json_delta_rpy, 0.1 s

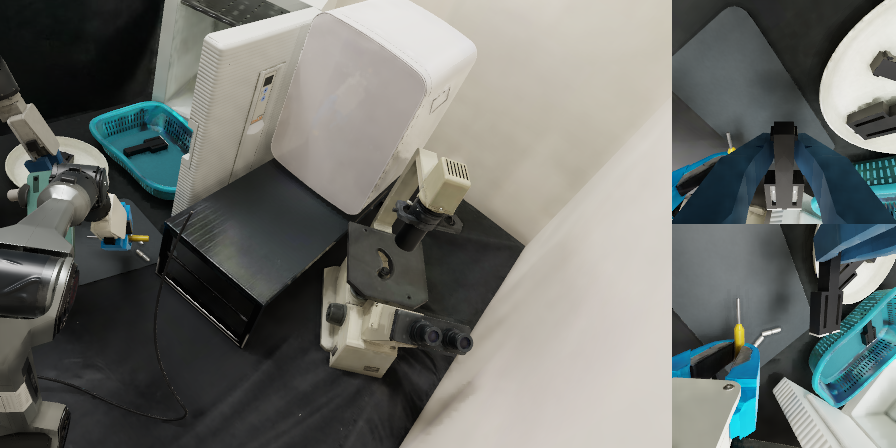R 337 -38 57, 41 20 -89, 58 69 43, 11. L 300 117 95, 20 -39 -90, 65 74 -17, 15. Camera -108 -560 879, 71 23 -67, 57 -75 35

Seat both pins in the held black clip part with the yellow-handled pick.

{"right": {"position": {"x": -13.9, "y": -0.4, "z": -3.2}, "rotation": {"roll": -3.7, "pitch": 4.6, "yaw": 3.9}, "grip": 0.04}, "left": {"position": {"x": 23.2, "y": -2.5, "z": 1.7}, "rotation": {"roll": 1.2, "pitch": 0.3, "yaw": 3.7}, "grip": 0.07}}
